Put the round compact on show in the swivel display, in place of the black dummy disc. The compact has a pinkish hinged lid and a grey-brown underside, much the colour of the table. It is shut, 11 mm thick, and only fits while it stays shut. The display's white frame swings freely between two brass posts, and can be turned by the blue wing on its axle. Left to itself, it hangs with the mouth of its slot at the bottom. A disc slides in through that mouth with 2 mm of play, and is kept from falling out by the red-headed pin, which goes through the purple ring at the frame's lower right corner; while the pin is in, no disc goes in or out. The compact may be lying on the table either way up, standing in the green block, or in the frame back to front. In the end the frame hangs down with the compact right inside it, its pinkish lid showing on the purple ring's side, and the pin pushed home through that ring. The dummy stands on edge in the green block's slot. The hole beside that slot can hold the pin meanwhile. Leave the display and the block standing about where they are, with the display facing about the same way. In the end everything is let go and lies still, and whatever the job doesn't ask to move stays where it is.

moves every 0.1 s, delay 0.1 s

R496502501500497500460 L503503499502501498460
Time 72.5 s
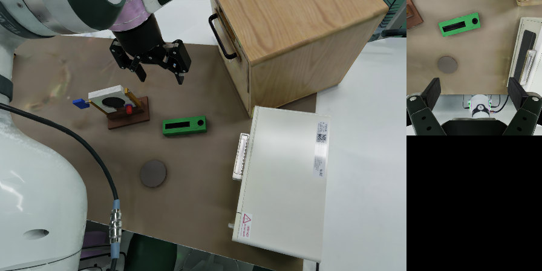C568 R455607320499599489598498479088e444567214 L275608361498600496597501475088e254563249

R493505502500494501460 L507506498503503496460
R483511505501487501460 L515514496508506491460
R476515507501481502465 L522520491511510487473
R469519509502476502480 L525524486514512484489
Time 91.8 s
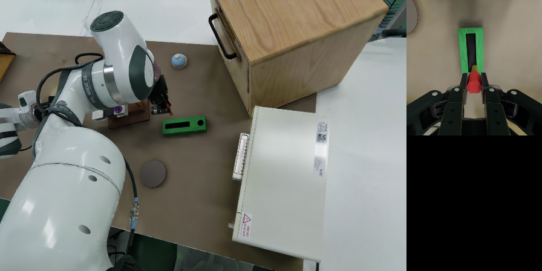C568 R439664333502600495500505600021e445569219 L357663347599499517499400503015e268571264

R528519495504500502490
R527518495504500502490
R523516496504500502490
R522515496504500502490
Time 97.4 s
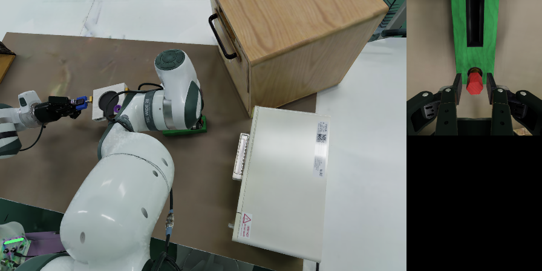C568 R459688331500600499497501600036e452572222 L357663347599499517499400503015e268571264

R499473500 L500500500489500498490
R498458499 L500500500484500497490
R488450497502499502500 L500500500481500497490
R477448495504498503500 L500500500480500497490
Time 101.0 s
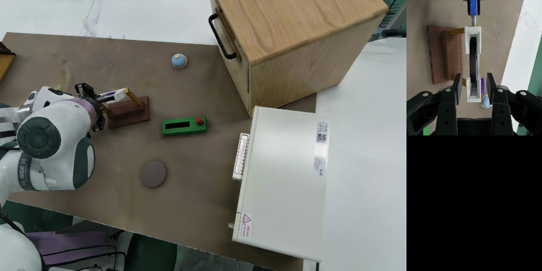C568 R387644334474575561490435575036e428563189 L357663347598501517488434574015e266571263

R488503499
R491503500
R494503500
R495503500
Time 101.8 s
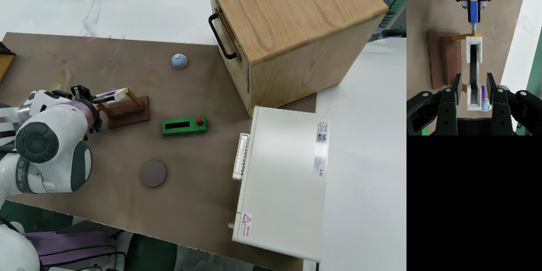C568 R384645334472574562489434574036e428563190 L357663347598501517488434574015e266571263

hold
R502500502
R502499502
R501499501
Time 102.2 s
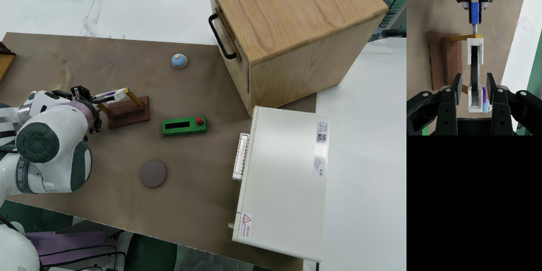C568 R384645334472574562489434574036e428563190 L357663347598501517488434574015e266571263

hold
R499498501
R499498501
hold
hold
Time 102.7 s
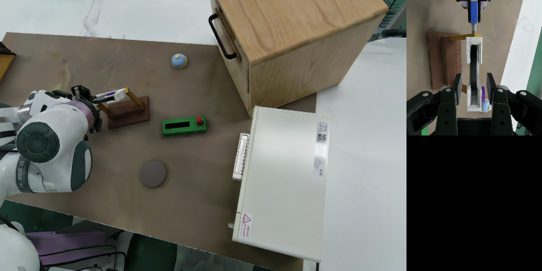C568 R385645334472573562489434574036e428563190 L357663347598501517488434574015e266571263

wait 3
R499503502500500500500 L500500500
R499505504
R498510511
R498513517
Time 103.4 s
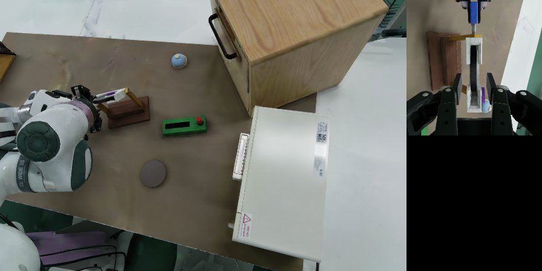C568 R384646334472574561489434574036e429563192 L357663347598501517488434574015e266571263

R497517521
R497520523501501500500
R496521522
R495522520
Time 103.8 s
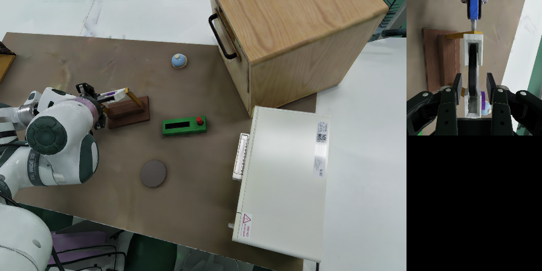C568 R384651340473574562488434574036e430564199 L357663347598501517488434574015e266571263

R495518515
R495514511
R495507507
R496502503
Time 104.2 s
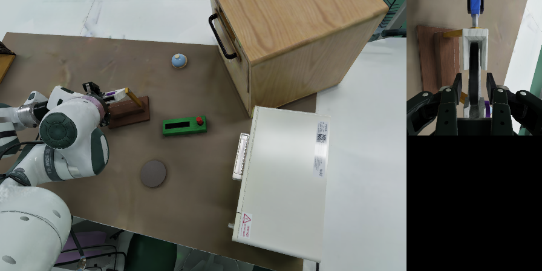C568 R384656344473574562488434574036e432565206 L357663347598501517488434574015e266571263

R497499501
R498499500
hold
hold
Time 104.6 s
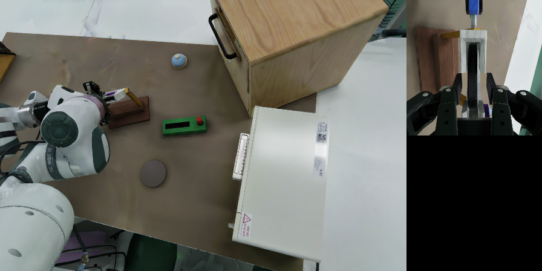C568 R383656344472574562489434574036e433565207 L357663347598501517488434574015e266571263

R499500499501501500464
R500501499500501500464
R501502499500501500465
R501502498500500500480
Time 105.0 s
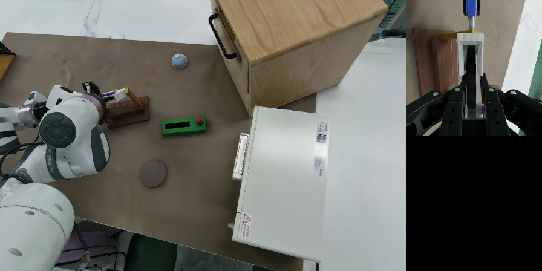C568 R383656344473573562490433574012e433565208 L358663347598501518488434574015e266571263

R501501499500500500488
R501501499500500500488
R501501499500500500488
hold
hold
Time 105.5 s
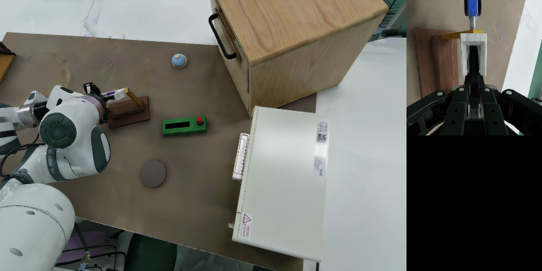C568 R383656344473573563490433574012e433565208 L358663347598501518488434574015e266571263

hold
hold
R501499496
R502497493
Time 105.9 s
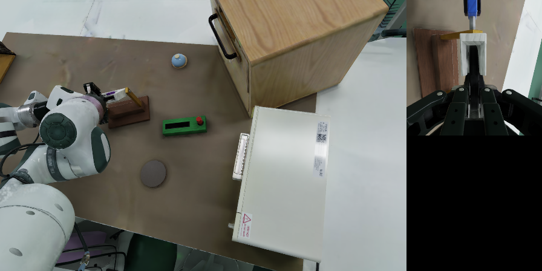C568 R383656344473573563490433574012e433565207 L358663347598501518488434574015e266571263

R503491486
R503485479
R503478471
R503472466
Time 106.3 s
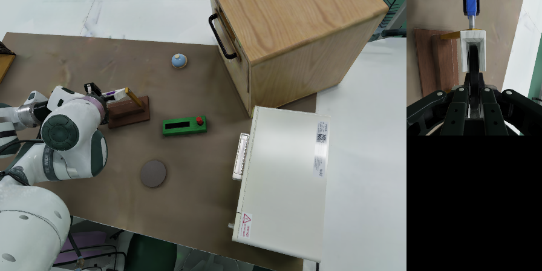C568 R384654342472572563492432573012e431564203 L358663347598501517488434574015e266571263

R503468462499499497490
R504466461499499497490
R506465461499499497490
R506465461498499498490
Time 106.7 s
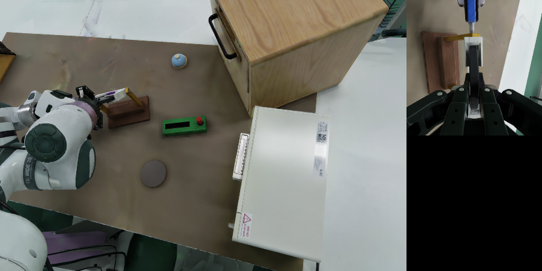C568 R384645335472572564491432573012e428563191 L358663347598501517488434574015e266571263

R507464461498499498490
R507464461498499498490
R516475461495500497490
R524486461492500497490
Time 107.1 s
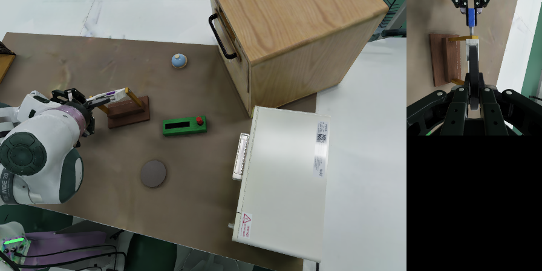C568 R385637327473572563490433573012e426563179 L358663347598501517488434574015e266571263

R533503466488502496490
R538515472485503495490
R541523477484503494490
R543527485483504494490
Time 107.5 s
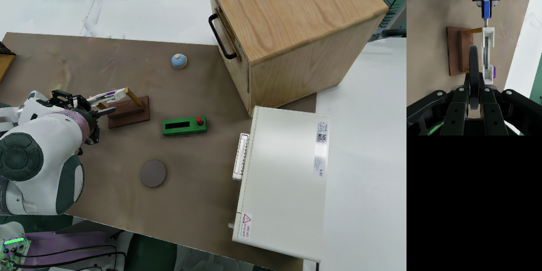C568 R394637319475579556489441580012e426564170 L358663347598501517488434574015e266571263

R544528490482504494490
R543529493482505494490
R530520497486504495490
R528520503486503495490
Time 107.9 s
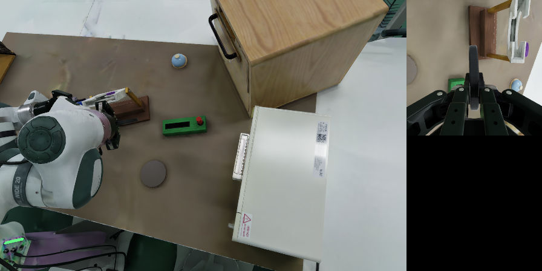C568 R408647315482589542490455589012e426564173 L358663347598501517488434574015e266571263

R529520507484503495490
R534524510482504495490
R527518510486504496490
R527519515486504496490
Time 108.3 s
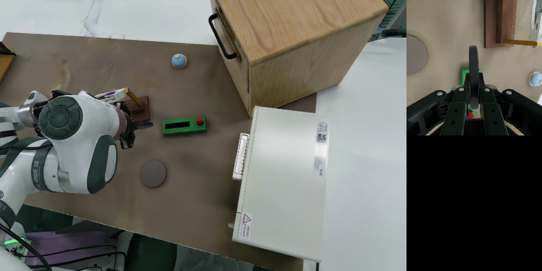C568 R417655316487594531490468594012e427563181 L358663347598501517488434574015e266571263

R527520517485504495490
R530523519483504494490
R523517517486503496490
R521516520487503497490
